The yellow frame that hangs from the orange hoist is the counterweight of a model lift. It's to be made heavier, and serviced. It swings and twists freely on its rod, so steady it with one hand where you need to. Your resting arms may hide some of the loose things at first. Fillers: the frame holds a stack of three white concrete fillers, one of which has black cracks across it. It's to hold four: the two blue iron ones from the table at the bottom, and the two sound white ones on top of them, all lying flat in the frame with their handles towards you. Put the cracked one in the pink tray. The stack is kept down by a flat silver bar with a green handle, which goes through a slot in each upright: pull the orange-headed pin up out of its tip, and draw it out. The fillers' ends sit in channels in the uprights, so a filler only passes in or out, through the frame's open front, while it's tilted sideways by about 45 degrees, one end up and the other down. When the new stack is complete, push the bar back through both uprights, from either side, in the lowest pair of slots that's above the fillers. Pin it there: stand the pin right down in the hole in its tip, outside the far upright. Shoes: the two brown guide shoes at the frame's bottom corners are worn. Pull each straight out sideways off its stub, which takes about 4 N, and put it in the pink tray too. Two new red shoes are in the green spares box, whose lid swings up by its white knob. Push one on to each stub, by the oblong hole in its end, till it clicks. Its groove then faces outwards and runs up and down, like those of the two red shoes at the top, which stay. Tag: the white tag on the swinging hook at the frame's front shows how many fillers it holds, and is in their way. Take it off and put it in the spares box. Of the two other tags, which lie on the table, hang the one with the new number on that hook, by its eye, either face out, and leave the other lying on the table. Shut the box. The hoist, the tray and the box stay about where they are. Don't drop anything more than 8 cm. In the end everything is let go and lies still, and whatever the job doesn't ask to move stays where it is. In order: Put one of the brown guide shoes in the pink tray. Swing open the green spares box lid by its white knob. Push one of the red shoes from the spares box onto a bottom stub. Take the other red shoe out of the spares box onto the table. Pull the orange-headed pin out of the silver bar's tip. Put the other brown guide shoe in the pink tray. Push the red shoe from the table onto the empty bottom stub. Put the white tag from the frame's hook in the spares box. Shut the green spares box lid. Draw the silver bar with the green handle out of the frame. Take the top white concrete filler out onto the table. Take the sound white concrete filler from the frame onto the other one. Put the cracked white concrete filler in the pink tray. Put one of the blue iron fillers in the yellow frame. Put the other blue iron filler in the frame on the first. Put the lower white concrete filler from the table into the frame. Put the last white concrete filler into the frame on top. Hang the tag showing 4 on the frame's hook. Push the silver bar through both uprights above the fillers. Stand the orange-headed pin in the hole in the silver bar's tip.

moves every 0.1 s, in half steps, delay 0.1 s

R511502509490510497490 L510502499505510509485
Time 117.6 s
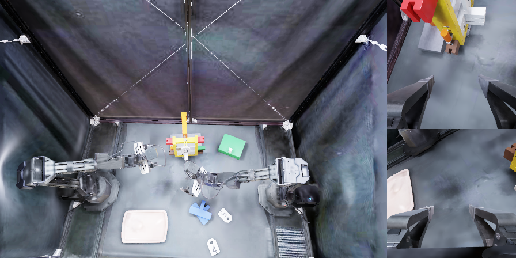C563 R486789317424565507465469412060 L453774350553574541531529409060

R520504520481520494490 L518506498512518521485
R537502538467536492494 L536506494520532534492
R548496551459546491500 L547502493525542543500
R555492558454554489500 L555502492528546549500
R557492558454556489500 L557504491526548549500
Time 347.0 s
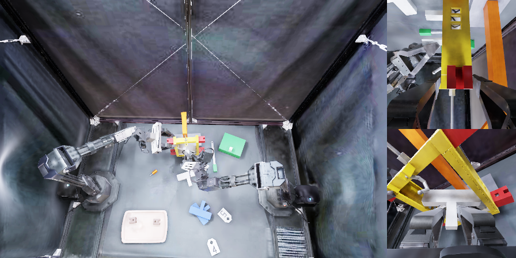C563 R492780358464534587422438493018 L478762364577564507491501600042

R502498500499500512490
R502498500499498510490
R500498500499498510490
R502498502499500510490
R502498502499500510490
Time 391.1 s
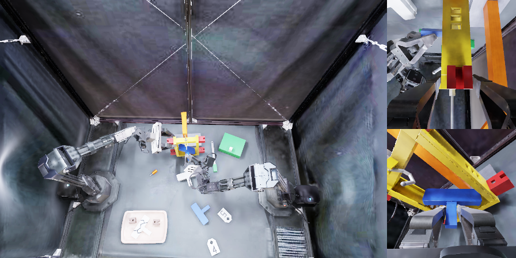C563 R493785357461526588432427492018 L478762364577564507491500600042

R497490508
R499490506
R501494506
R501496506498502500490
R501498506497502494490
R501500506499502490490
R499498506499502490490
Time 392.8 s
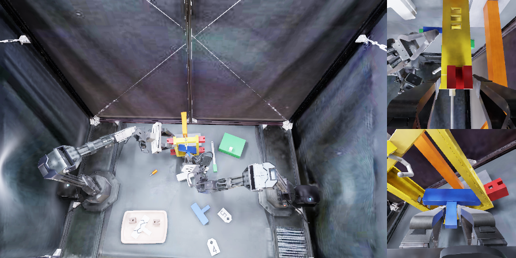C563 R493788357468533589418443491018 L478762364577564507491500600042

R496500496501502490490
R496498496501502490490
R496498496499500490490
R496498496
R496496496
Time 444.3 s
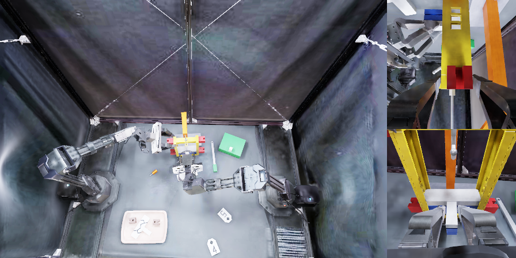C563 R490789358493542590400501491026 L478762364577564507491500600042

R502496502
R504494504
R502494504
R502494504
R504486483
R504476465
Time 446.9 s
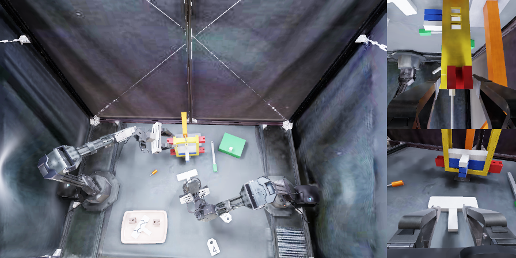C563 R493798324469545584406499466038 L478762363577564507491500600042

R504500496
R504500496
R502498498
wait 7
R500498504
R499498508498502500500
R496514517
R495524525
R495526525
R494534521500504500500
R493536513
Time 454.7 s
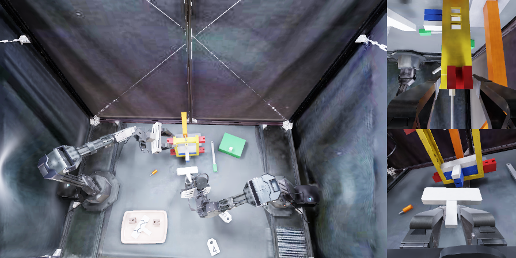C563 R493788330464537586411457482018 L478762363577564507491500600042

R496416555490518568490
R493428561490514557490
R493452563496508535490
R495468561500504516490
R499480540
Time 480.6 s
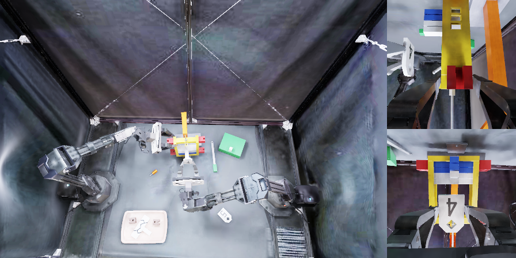C563 R494776344498518598600497503043 L478762364577564507491500600042

R493488529
R498490514
R500490504
R500490500
R500490500
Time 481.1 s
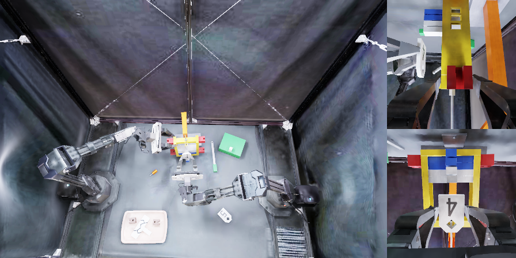C563 R492776349497517598600498504043 L478762364577564507491500600042

R500490500
R500490500
R500490500
R502492500
R502492502
R500490502
R500490500
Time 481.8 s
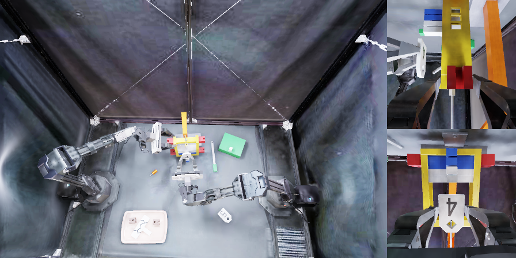C563 R492775349496516599600497505043 L478762364577564507491500600042

R500490500
R500490500
R500490500
R500490500
R500492500
R500492500
R502494500
R502496500
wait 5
R500504502
R498508500502500500500
R497506510502502502500
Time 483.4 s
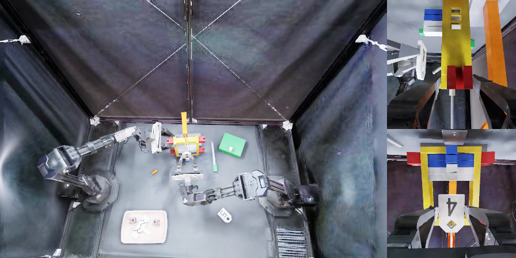C563 R492774349496515599600498505043 L478762364577564507491500600042

R498506520502502504500
R497508527
R499508530
R499514528
R499518526500500496500
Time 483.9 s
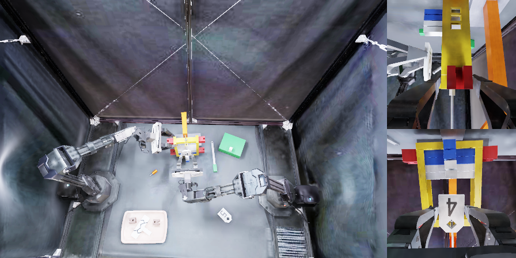C563 R492774353496514599600501504044 L478762364577564507491500600042

R501528522499500494500
R502536520501502492500
R504540518501502492500
R504542516499500492500
R501522510498500498500
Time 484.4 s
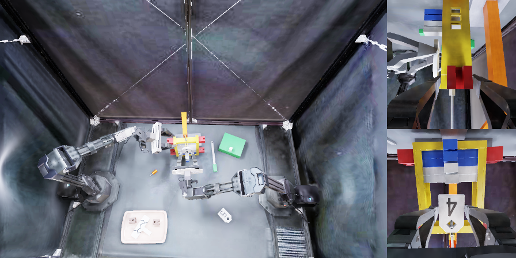C563 R492776357496513599600500504044 L478762364577564507491500600042

R498502504498500502500
hold
R498504502
R498504502
R498504502
R500506502
R498504502
R500506502
R500506504
R500506502
R500506502
R500506502
R500506502
R500506502
R500504500
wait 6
R500498500
R500496500
R500494500
R500492500
R500490500
R500490500
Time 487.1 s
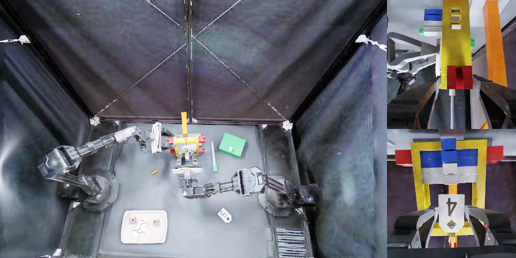C563 R492776357496514599600501504044 L478762364577564507491500600042

R500492500
R500492500
R500492500
R500492500
R500492500
R500492500
R500494500
R500494500
R500494500
R498494500
R498494500
R498494500
R498494500
R498494500
R498494500
R498496500
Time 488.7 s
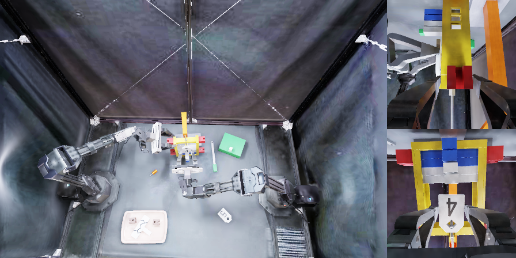C563 R492775357496515599600501504044 L478762364577564507491500600042

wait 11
R502504502
R500506504
R500508504
R501510506
R501514506
R500518504
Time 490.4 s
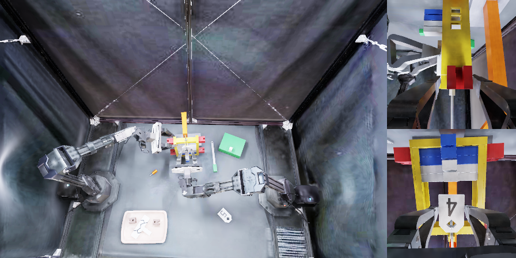C563 R492775358496514599600501504044 L478762364577564507491500600042

R500518500
R500518498
R500516498
R500516500
R500516500
R502512500
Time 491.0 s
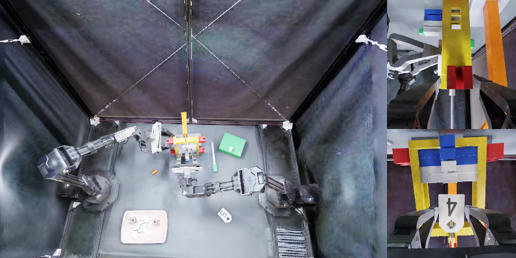C563 R492775358496514599600502504044 L478762364577564507491500600042

R502508500
R502506500
R502506500
R502506500
R502506500
R502506500
R502504500
hold
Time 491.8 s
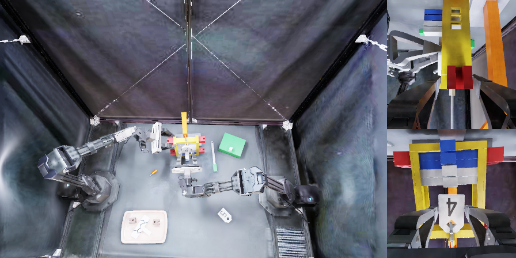C563 R492777358496514599600501504044 L478762364577564507491500600042

hold
hold
R500500500500500500516
R500500500500502500516
R500500502500502500511
hold
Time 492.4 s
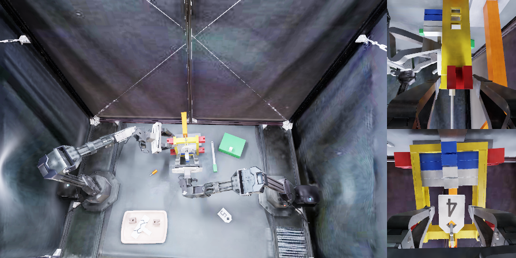C563 R492777358496514599600501504058 L478762364577564507491500600042

hold
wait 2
R499492478
R501490456
R511496434492498499494
R519500421484496498494
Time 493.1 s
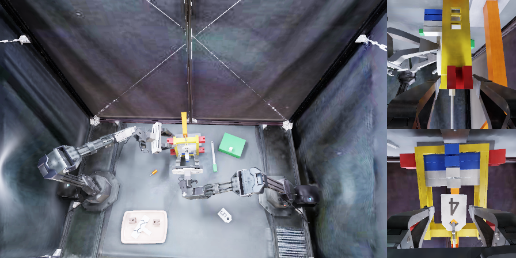C563 R493778354498515599600500502057 L478762364577564507491500600042

R559518435459498493489
R592532455438498489492
R611548471427498492500
R616554477425498494500
R619558480427500498500
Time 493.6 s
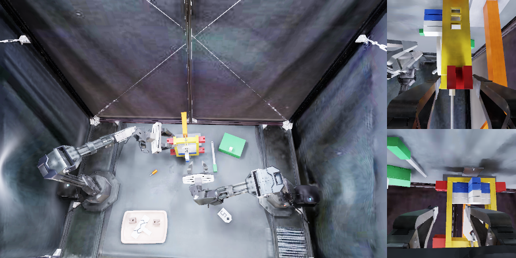C563 R508785344499550587600494505046 L478762364577564507491500600042

R616558479432502502500
R596548477444502506500
R576540479457504507500
R547524485474502505500
R521512492488500501500
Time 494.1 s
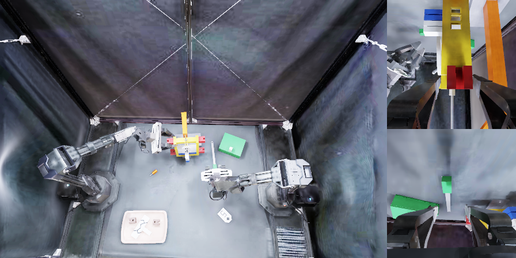C563 R529794341499581558600498505046 L478762364577564507491500600042

R509506493
R506504495
R504502498
R504502498
R504502498
R504502496
R504502496
R504502498
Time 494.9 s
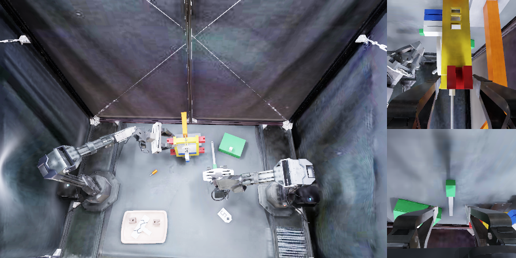C563 R531795340499583556600498505046 L478762364577564507491500600042

R504502500
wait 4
R502506502500502498500
R502512502502502498500
R503530508
R501544512
R504552514
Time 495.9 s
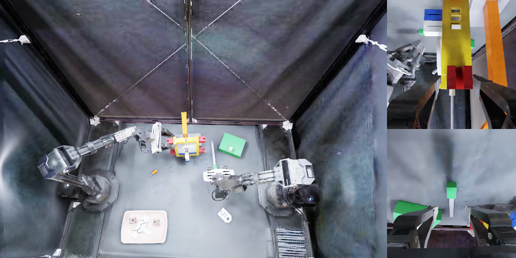C563 R531798341499583556600498505046 L478762364577564507491500600042

R504550514
R503544510
R503538508
R505532506
R504528504
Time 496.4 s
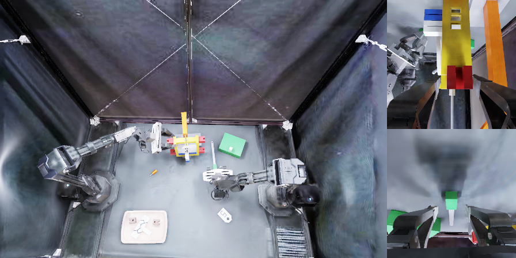C563 R531805343499583556600498505046 L478762364577564507491500600042

R504526502
R504526502
R502514498
R500504496498500500500
hold
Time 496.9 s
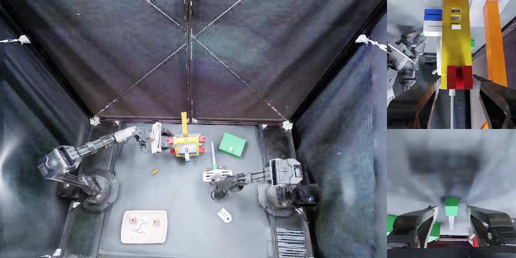C563 R531808343499583556600498505046 L478762364577564507491500600042

hold
hold
hold
R500500500500500500492
R500500500500500500492
R500500500500500500484
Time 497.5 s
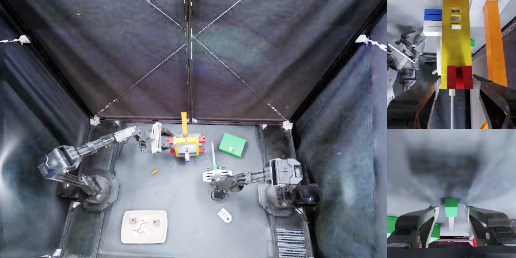C563 R531808343498583555600499505041 L478762364577564507491500600042

R500500500500500500484
R500500500500500500484
R500500500500500500484
R500500500500500500486
R500500500500500500487
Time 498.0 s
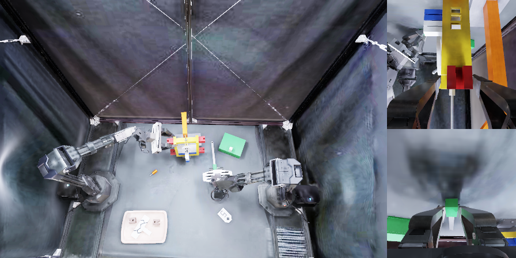C563 R531808343498583555600499505020 L478762364577564507491500600042

R500500500500500500492
R500500500500500500492
R500500500500500500492
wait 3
R500478500
R500454500
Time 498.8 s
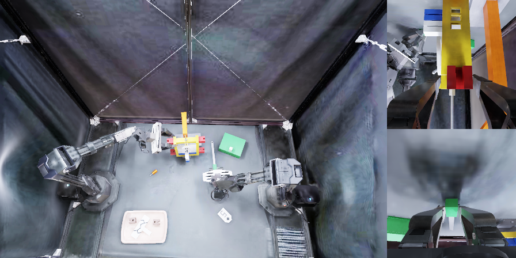C563 R531808342499584555600498505020 L478762364577564507491500600042

R501438510506494501490
R496430521513488507490
R501444540527466509490
R509460559539450510490
R511474563541440507490
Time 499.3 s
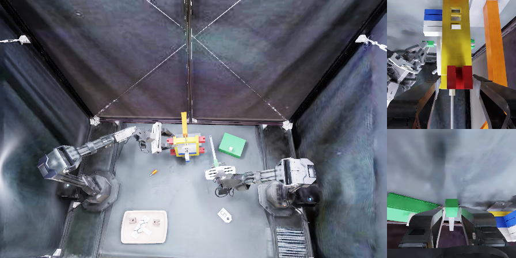C563 R532796349485575565597500523020 L478762364577564507491500600042

R511480561540436501490
R514482553538438496490
R517484546535440490490
R525484543524440483490
R531482543514442480490
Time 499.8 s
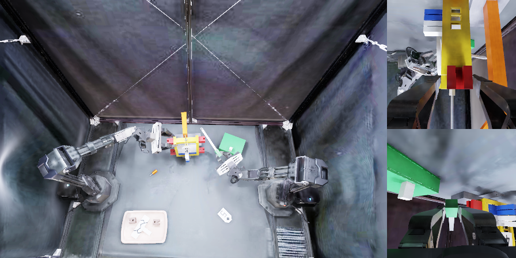C563 R535792361457559569580489559020 L478762364577564507491500600042

R541480538492454481490
R548482529474464481490
R553478520464466482490
R554474516460466482490
R554474514468472484490
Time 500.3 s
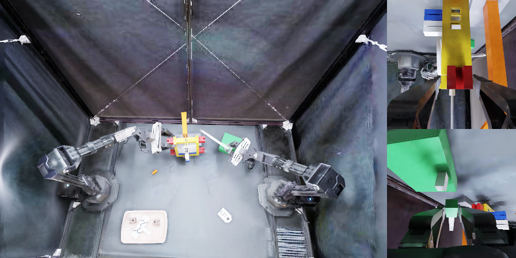C563 R546787368447573543555491583020 L478762364577564507491500600042

R550476510476474481490
R527484507486482487490
R509492505495492494490
R497496506
R495496509
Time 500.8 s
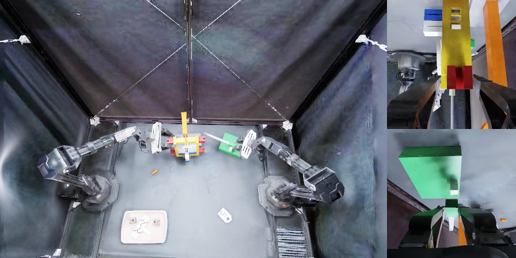C563 R555784369450583525543498590020 L478762364577564507491500600042

R495496509
R495496509
R493496507
R493496507
R495496509
R495496509
R495496509
R493496507
R493496507
R495496509
R495496509
R495496509
R493496507
R495496509
R495496509
R495496509
R495496509
R495496509
R495496509
R493496507
R493496507
R495498507
R497500506
R497500506
R493500507498500500490
R491504511
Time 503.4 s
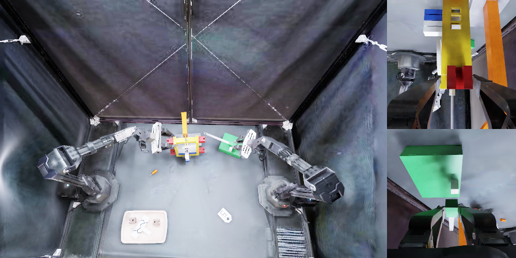C563 R554784370449582526543498590020 L478762364577564507491500600042

R493506509496498500490
R495504509496492500490
R497504506496490500490
R500504504498490500490
R500502504498490500490
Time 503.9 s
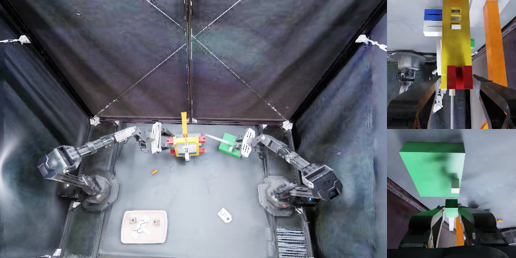C563 R554784370448582522538499593020 L478762364577564507491500600042

R500502504498490500490
R500504504498490500490
R500504504498488500490
R500504504498488500490
R498502504498490500490
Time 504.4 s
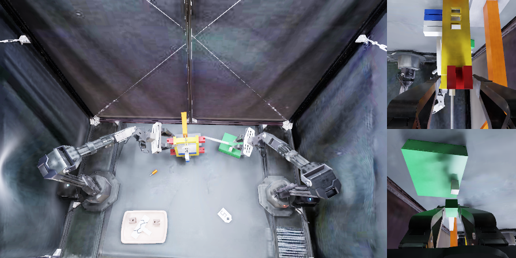C563 R554784370446583517528498596020 L478762364577564507491500600042

R500502504498490500490
R498504504498488500490
R500504504496490500490
R500502504496490500490
R500502504498488500490
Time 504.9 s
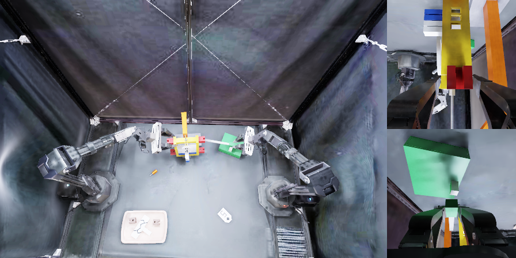C563 R555784370445583512519499598020 L478762364577564507491500600042

R500502504498488500490
R498502504498490500490
R497502506498492500490
R497502506498494500490
R494502505498494500490
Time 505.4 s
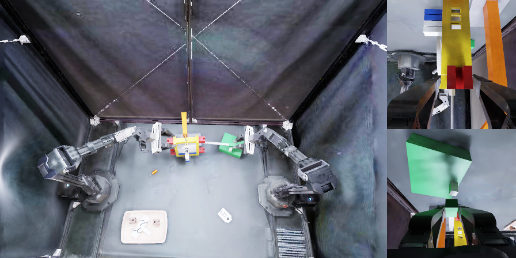C563 R555784369444583507511499599020 L478762364577564507491500600042

R495504507498494500490
R497504506498492500490
R497504506498492500490
R496502504500494500490
R496502504500494500490
